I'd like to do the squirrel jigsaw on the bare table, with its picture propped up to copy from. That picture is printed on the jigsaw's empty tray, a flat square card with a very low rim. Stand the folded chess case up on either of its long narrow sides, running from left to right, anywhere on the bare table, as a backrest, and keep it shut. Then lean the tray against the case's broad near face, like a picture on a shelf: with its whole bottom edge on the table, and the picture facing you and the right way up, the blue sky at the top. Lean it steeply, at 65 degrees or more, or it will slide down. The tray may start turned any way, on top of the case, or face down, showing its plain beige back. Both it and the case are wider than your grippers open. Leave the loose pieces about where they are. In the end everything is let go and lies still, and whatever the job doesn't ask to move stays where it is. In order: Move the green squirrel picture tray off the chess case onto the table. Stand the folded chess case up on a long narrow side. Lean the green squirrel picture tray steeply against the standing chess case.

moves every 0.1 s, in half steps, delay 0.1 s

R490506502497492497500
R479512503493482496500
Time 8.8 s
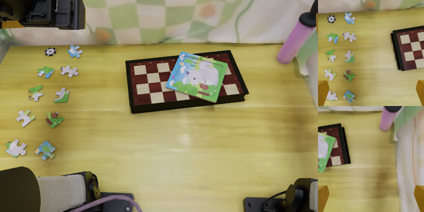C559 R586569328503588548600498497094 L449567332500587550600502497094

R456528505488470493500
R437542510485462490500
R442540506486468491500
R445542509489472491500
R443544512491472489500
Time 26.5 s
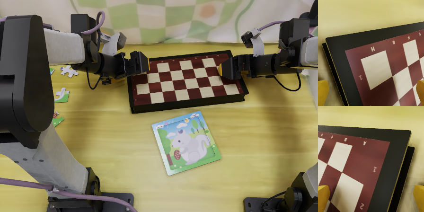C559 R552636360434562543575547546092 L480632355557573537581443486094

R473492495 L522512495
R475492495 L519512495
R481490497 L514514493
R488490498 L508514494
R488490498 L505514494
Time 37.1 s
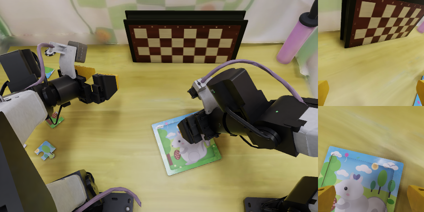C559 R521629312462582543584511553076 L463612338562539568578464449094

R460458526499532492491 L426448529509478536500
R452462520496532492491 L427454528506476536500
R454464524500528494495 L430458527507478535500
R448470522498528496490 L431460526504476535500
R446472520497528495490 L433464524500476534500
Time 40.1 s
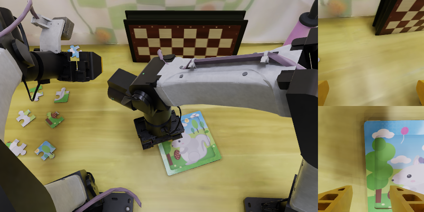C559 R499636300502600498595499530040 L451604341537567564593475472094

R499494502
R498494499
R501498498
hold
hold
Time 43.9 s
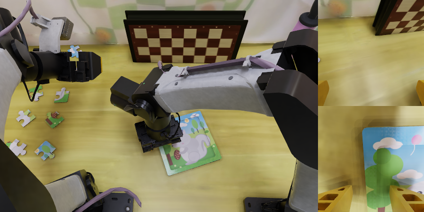C559 R498643301501600499596499529040 L451604341537567564593475472094

R501508498500500500460
R500508494499500502485
R501508496497500500490
R503508497498500499490
R503508497500500500490
R503494497
R503480497
R501458496
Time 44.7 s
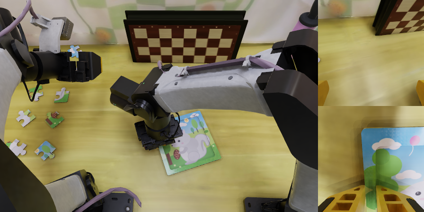C559 R498643301501600500596499529010 L451604341537567564593475472094

R498434499
R488438505504500508490
R479450509505500512490
R484458507505500512490
R486462507505500512490
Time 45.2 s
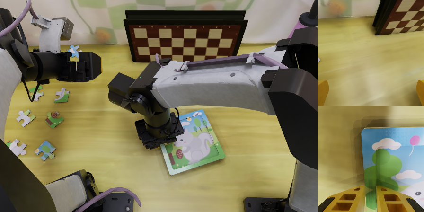C559 R499640300505600497596496529010 L451604341537567564593475472094

R488462505507500511490
R488464505507500511490
R488466505505500509490
R491476505504500508490
R496490502
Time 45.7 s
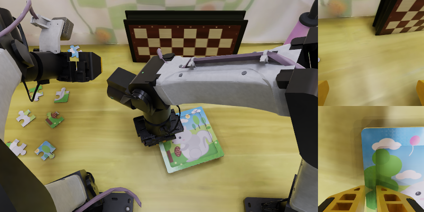C559 R498636301501600499596499529010 L451604341537567564593475472094

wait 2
R501504498
R503504500
R504502498
R504504498
R503502497
R504502498
R504502498
R504502498
R502496504510502498490
R504490511518504497490
R504478527531510497490
R502470544544512498490
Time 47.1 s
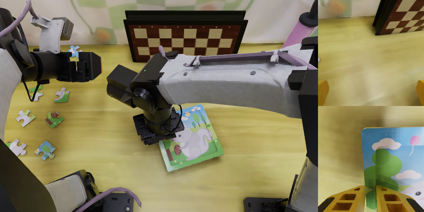C559 R498634302500600503596499529010 L451604341537567564593475472094

R504466564554516498490
R510468579558518496490
R513470590556518495490
R516472597552518494490
R517476582544516495490
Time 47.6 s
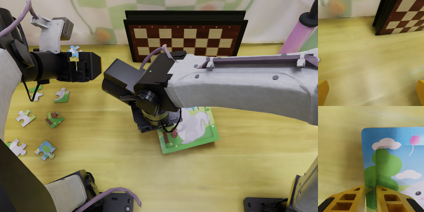C559 R496627313498595532597494522010 L451604341537567564593475472094

R519476586541514495490
R521476596544514495490
R522478589539512494490
R526480587540512492490
R525484592540512492490
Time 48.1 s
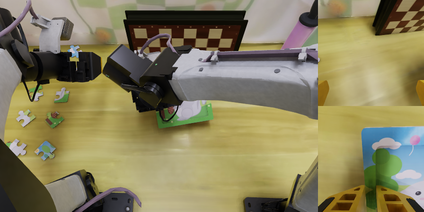C559 R496622329497584555599495514010 L451604341537567564593475472094

R526488582536512491490
R530490583537512490490
R527496586539512488490
R529504574533512486490
R532512577534512484490
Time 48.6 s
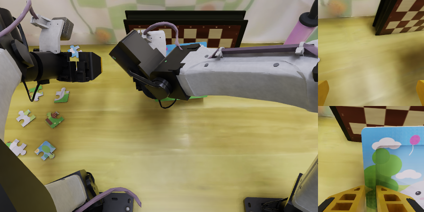C559 R495615345495566575600499507010 L451604341537567564593475472094

R531520581537512487490
R531530581541514485490
R536542569538514482490
R535550542524512478490
R533556533518512479490
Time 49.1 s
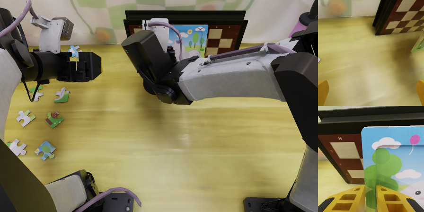C559 R496613361496540592600505503010 L451604341537567564593475472094

R527548533520512485490
R525550532520512488490
R529556519509510484490
R527556515501508483490
R523546516502508486490
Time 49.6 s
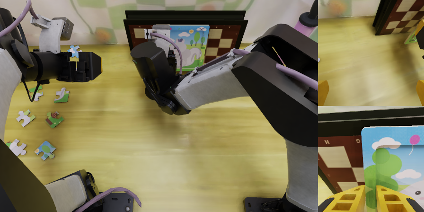C559 R497616366498525597600504501010 L451604341537567564593475472094

R519544518503508490490
R520548517501508490490
R520544514499508492490
R517540514498508493490
R516538516498508493490
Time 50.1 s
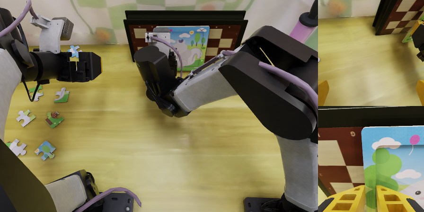C559 R498619368500522598600502500010 L451604341537567564593475472094

R515536513498506493490
R514528512500506494490
R512524510500506497490
R511524509498506496490
R511526509498506496490
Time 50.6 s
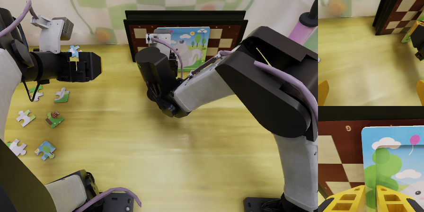C559 R498621369500522598600501500010 L451604341537567564593475472094

R511526509498506496490
R509520508498506496490
R506512508
R506512505
R503510503
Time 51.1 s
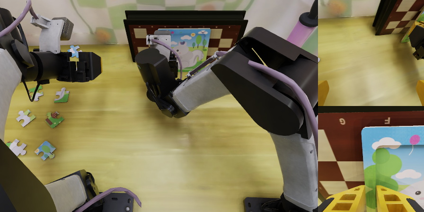C559 R499622370503522598600500497010 L451604341537567564593475472094

R503512500
R503510500
R503510500
R503510500
R503510500
R501510498
R501510498
R501510498
R501508498
R501508498
R501506498
R501508498
R501506498
R501506498
R501506498
R501506498
R500506500
R501506498
R501506498
R501506498500500500524
R501506498500500500524
R501504498500500500517
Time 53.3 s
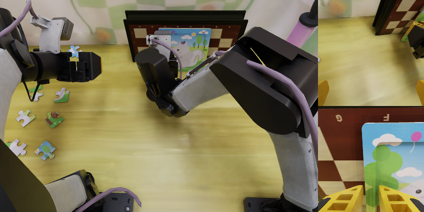C559 R500625370504524597600498496024 L451604341537567564593475472094

R493470499506498505500
R483452501509498511500
R484454500509498511500
R485450493509498511500
R489446483509498508500
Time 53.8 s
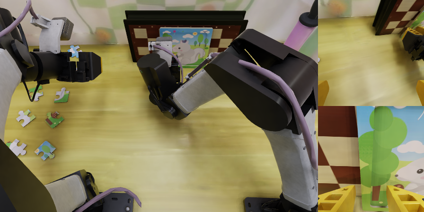C559 R501629370505526596600495496033 L451604341537567564593475472094

R491448458506500505500
R490460440
R491474445
R498452441
R504430433
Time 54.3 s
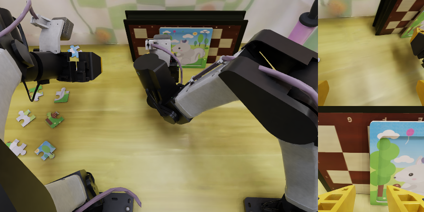C559 R499621363502524597600497499033 L451604341537567564593475472094

R503432447503504505500
R499448470508504509500
R506490487502506504500
R507510488
R506508490
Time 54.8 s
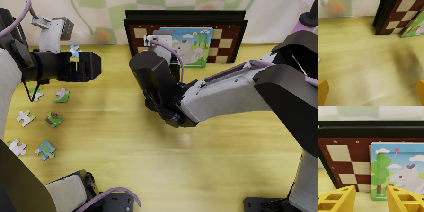C559 R499611357502522597600499498033 L451604341537567564593475472094

R503506490
R502504491
R500502494
hold
hold
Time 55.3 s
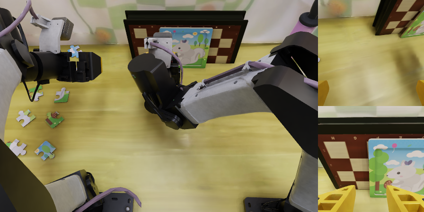C559 R500612356504523597600499497033 L451604341537567564593475472094

hold
hold
hold
hold
hold
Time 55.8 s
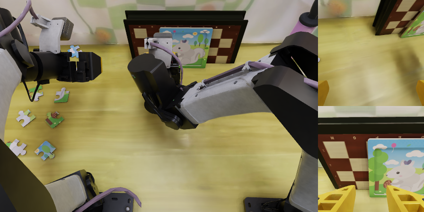C559 R500612356504523597600499496033 L451604341537567564593475472094

hold
hold
hold
hold
hold
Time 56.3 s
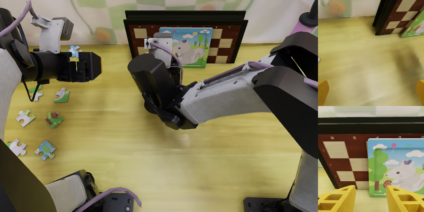C559 R500612356504523597600499496033 L451604341537567564593475472094

hold
hold
hold
hold
hold
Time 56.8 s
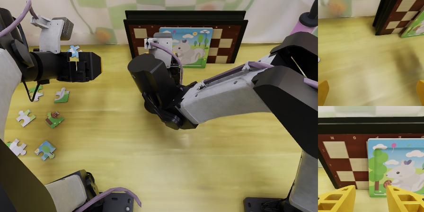C559 R500612356504523597600499496033 L451604341537567564593475472094

done
